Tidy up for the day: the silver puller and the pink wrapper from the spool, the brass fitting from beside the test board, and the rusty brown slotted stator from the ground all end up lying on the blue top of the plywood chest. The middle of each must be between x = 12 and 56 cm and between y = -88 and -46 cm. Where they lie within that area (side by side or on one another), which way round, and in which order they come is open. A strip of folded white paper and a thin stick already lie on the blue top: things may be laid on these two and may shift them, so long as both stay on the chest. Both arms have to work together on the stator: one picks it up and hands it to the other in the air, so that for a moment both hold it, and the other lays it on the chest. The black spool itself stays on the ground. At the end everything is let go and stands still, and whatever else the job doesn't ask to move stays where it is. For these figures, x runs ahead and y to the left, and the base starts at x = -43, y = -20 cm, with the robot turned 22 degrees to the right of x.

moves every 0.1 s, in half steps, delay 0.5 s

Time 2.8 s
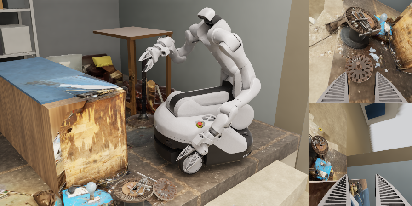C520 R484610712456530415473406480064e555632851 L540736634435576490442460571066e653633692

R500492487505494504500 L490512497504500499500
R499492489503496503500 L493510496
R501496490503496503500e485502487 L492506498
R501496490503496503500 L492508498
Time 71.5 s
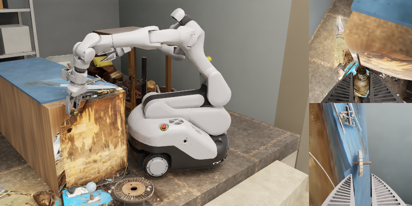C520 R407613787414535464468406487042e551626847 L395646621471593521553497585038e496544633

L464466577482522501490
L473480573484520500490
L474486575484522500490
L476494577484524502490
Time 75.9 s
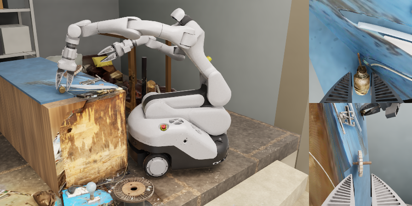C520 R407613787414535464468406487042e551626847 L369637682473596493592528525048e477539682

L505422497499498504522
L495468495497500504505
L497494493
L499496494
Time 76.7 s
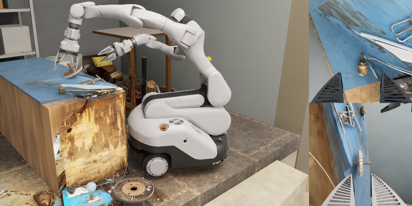C520 R407613787414535464468406487042e551626847 L374611684473596493592528527094e482527682

hold
hold
hold
hold
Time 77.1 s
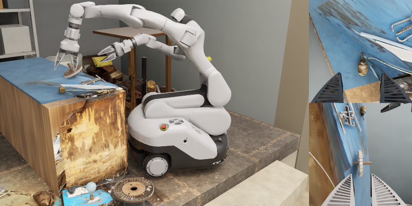C520 R407613787414535464468406487042e551626847 L374611683473596493592528526094e482527683

hold
hold
hold
hold
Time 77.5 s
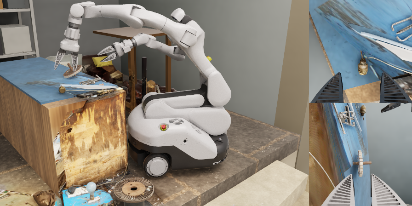C520 R407613787414535464468406487042e551626847 L374611683473596493592528526094e482527683

hold
hold
hold
hold
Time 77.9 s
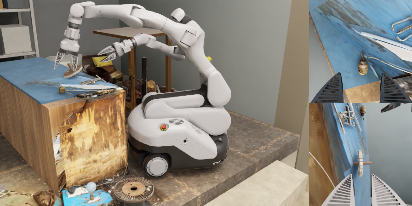C520 R407613787414535464468406487042e551626847 L374611683473596493592528526094e482527683

hold
hold
hold
hold
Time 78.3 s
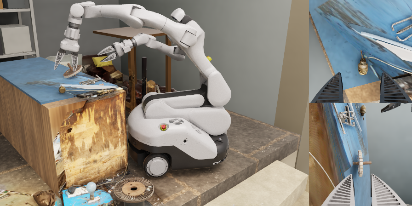C520 R407613787414535464468406487042e551626847 L374611683473596493592528526094e482527683

done
